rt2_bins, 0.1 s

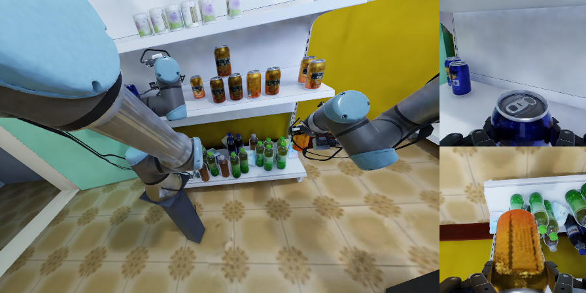R 347 -47 593, 68 17 -71, -25 97 -1, 67. L 351 584 835, 67 67 -32, 71 -70 0, 67. Camera -261 41 997, 70 37 -61, 34 -92 -17

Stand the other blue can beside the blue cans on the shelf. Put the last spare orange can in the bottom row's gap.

0 129 128 131 128 128 128 179 129 132 128 128 128 128 179
